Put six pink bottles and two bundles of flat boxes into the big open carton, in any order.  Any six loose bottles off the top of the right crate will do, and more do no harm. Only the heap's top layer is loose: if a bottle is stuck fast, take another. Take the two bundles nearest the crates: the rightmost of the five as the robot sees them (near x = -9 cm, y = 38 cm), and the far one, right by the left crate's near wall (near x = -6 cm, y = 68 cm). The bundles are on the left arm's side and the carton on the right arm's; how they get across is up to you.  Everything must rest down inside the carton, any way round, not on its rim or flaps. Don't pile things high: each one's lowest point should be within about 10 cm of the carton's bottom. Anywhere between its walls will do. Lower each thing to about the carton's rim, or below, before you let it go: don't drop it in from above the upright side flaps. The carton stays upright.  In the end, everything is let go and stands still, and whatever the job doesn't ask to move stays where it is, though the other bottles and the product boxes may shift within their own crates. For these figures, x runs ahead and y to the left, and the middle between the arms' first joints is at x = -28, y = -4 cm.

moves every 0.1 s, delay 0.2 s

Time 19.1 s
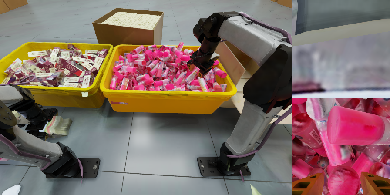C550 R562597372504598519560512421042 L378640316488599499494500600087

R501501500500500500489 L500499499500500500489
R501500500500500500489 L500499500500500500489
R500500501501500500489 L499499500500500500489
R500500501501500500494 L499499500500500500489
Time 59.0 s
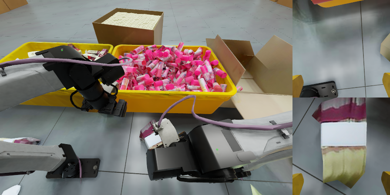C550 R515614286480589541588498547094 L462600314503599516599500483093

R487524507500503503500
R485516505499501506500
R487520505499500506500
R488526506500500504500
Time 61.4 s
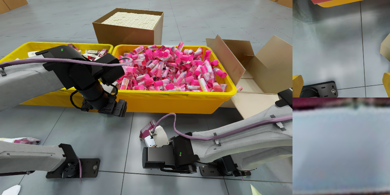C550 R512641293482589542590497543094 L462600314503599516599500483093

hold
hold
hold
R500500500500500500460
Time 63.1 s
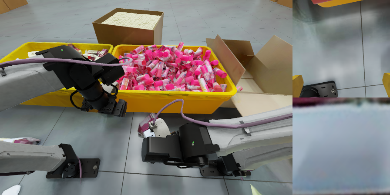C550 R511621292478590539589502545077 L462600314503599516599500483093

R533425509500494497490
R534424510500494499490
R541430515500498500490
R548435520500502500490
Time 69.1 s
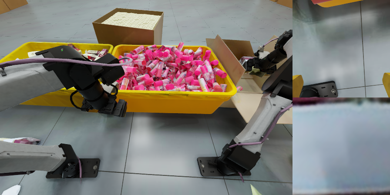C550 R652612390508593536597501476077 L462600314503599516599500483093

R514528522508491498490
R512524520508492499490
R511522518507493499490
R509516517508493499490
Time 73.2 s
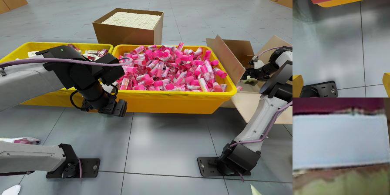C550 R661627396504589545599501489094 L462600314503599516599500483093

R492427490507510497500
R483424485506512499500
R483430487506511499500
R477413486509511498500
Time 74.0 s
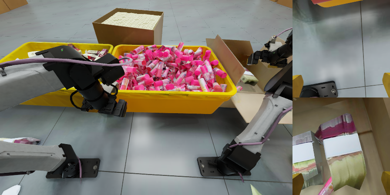C550 R658598395516584552596499473094 L462600314503599516599500483093

R447439477503508504500
R448446476501509505500
R461460477500509505500
R461468476499509506500
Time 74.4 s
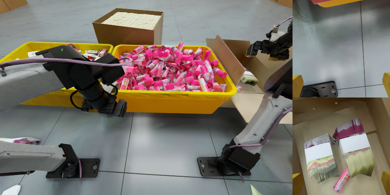C550 R647585393517583554595501469094 L462600314503599516599500483093

R459468474499508505500
R452463473500508505500
R446461473501507504500
R446463473501506504500
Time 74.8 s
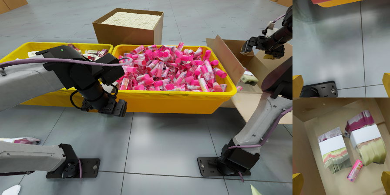C550 R636582391515585550593505464094 L462600314503599516599500483093

R449469472500506504500
R452473472500505504500
R453476472499505504500
R453476472499504504500
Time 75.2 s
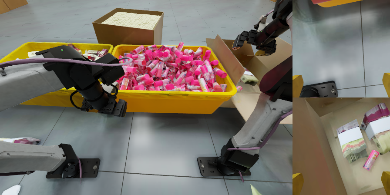C550 R620576389512586550593508464094 L462600314503599516599500483093

R453475472500504503500
R453477470500503503500
R455478470500503503500
R456477470500503503500
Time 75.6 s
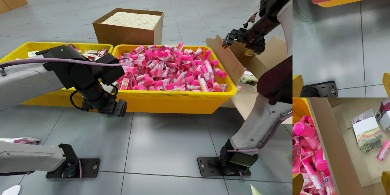C550 R605574387508587548593511464094 L462600314503599516599500483093

R457478471500503502500
R458480471500503502500
R458481470499503502500
R459480469500503502500
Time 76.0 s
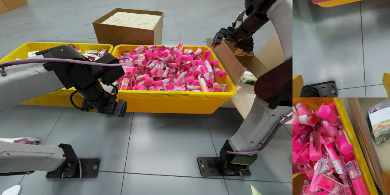C550 R590573384504588547594513467094 L462600314503599516599500483093

R462480469500503502500
R462479469500503502500
R463480469500503502500
R465480470500503502500
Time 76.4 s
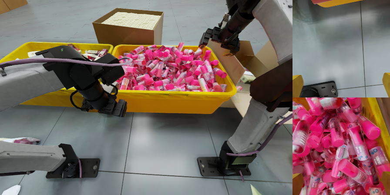C550 R574572382501589545594514470094 L462600314503599516599500483093

R465479471502502502500
R465479473502501501500
R467481474502499501500
R467482474502499501500
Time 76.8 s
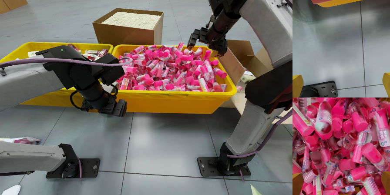C550 R559572378498590543595515473094 L462600314503599516599500483093

R472486476501500501500
R476488478500501500500
R482488481500501500500
R493490485
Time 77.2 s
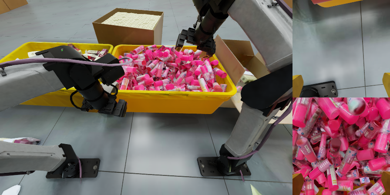C550 R545571374493590543596517480094 L462600314503599516599500483093

R497492485500503499500
R498492485500503499500
R496491485
R497491485
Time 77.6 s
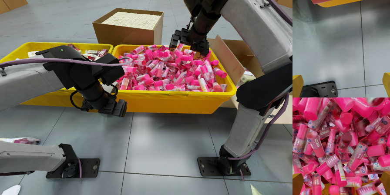C550 R539571372492590543597518481094 L462600314503599516599500483093

R499492487
R500491487501503499500
R500490487
R500490487
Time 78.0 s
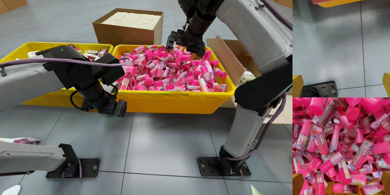C550 R535571371492590542597518482094 L462600314503599516599500483093

R502490488
R505490490
R508490490501503499500
R508489491
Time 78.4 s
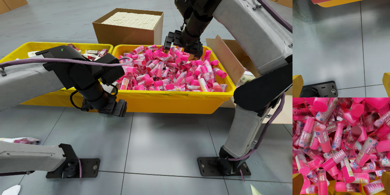C550 R533571370491590542597518483094 L462600314503599516599500483093

R508489490
R509488490
R508490490
R506490491
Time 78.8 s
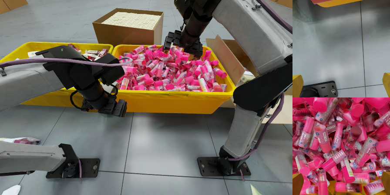C550 R533572370492590542597517482094 L462600314503599516599500483093

R504490493
R503490494
R502492497
R501496499
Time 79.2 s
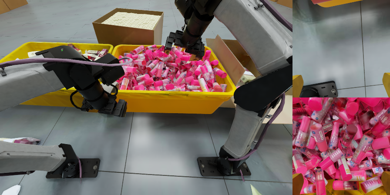C550 R535571368494591542597516480094 L462600314503599516599500483093

hold
R499502502
R499503502
R499502502
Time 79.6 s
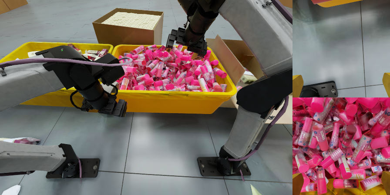C550 R535568367493590544597517480094 L462600314503599516599500483093

R499503501
R499503501
R499503501
R499503501
R499503501
R499503501
R501517502497506501460
R504531502496513502460
R507539500495519503472
R509534499499522505493
R510526501503523506500
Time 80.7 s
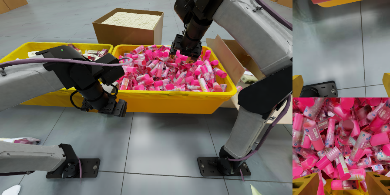C550 R536577367497593538595514474054 L462600314503599516599500483093

R510524502504524506500
R509526507505522505500
R508529510504519504500
R508529511504516503500
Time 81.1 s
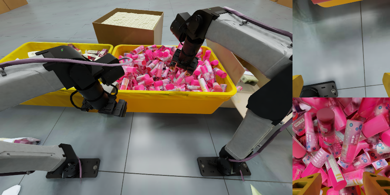C550 R538590365503594533588514454049 L462600314503599516599500483093

R506516510504512503500
R506511511505508502500
R506509511505505502500
R507513509503504501500
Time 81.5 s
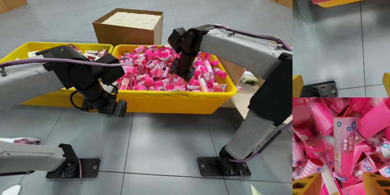C550 R539601367505594533581516443049 L462600314503599516599500483093

R507511507502503500500
R505507507503502500500
R505507506
R505508505
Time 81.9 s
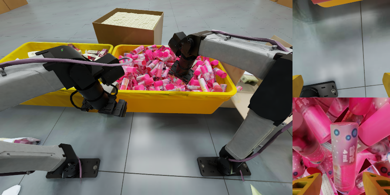C550 R540605368505594534579517442049 L462600314503599516599500483093

R506507505
R506508505
R506508504
R506506502
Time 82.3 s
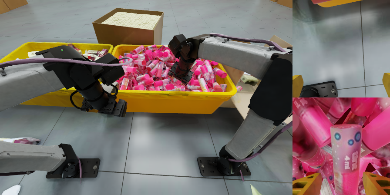C550 R540608370505593536579519441049 L462600314503599516599500483093

R505504502
R505503501
R506503500
R506503500
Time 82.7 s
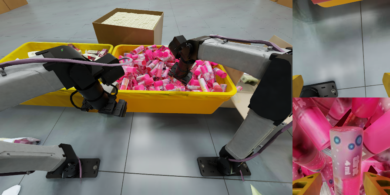C550 R540608370504593537579519441049 L462600314503599516599500483093

R505503500
R503502500
R502502499
R501502499
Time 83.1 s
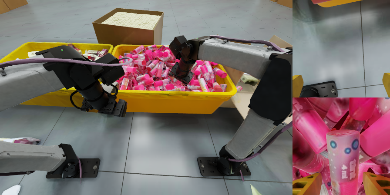C550 R542609370505593537578519441049 L462600314503599516599500483093

hold
hold
hold
R500500500499500500494
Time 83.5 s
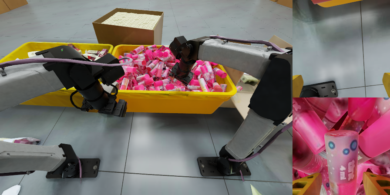C550 R542609370506593536579518441049 L462600314503599516599500483093

R500500500499500500494
R500500500499500500489
R500500500500500500489
R499500500500500501489
R499499500500500501489
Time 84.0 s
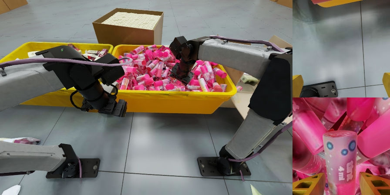C550 R542609370506593536579518441038 L462600314503599516599500483093

R499499500500500501489
R499499500500500501489
R499499500500500501494
R499499500500500501494
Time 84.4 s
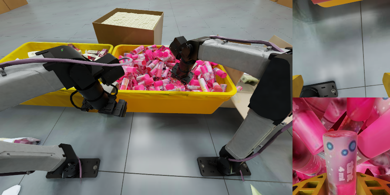C550 R542609370506593536579518441029 L462600314503599516599500483093

R499488498500500501494
R498477496500500500504
R506456493501498500500
R513440490501496499500
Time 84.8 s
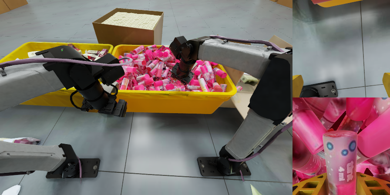C550 R542608370506593535579517441029 L462600314503599516599500483093

R528435487501494498500
R540433484501493497500
R547437482501492495500
R547439480501491495500
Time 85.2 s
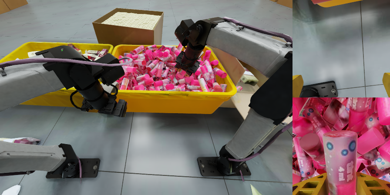C550 R548590371506592538580518443029 L462600314503599516599500483093

R544448481501491495500
R543457481500491495500
R542468482500493495500
R540474483500494495500
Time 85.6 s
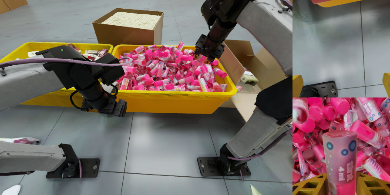C550 R562575369508591540583516446029 L462600314503599516599500483093

R539478485501495495500
R526481488502495497500
R526483490503495497500
R530484491503495497500
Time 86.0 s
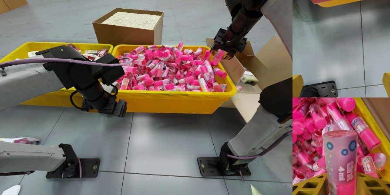C550 R579569366513592538584510447029 L462600314503599516599500483093

R536484491503496496500
R541486491503498496500
R539489492502498496500
R537492493501497496500
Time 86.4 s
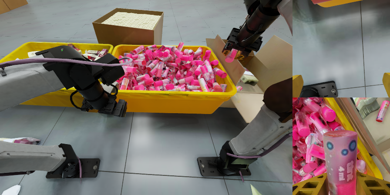C550 R592568365516592536584506446029 L462600314503599516599500483093

R537496495500497496500
R537502497498497497500
R537507499497497498500
R536514502495496499500
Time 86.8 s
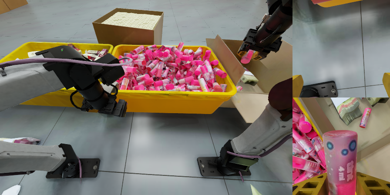C550 R604568362520592534583502445029 L462600314503599516599500483093

R534519504495495499500
R532520505495495499500
R531523507496494500500
R530528507495493500500
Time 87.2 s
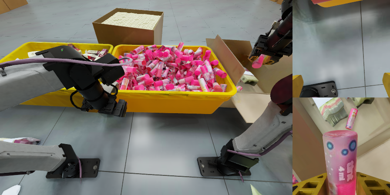C550 R619574361521594526583497445029 L462600314503599516599500483093

R530532508495492501500
R528534509495490501500
R527535510495488502500
R525536510495486502500
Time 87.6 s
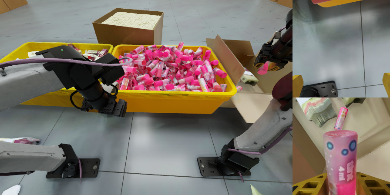C550 R628582360520596519585493447029 L462600314503599516599500483093

R523538511495486503500
R522539510495485503500
R521539510495486504500
R519541510496486504500
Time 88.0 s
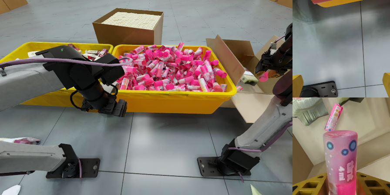C550 R639595361515598513590491458029 L462600314503599516599500483093

R518541509497486504500
R517541510497486504500
R516541510498486505500
R516543510498486505500
